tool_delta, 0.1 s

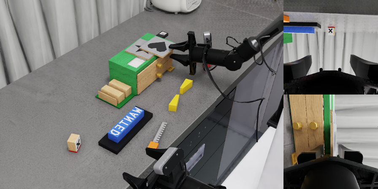R 114 690 1097, -88 15 45, -12 -99 9, 33. L -5 701 582, -78 14 61, -61 3 -79, 89. Camera 806, 0 63 78, 100 0 0

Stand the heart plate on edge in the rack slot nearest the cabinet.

R501505507499501501499 L500500500
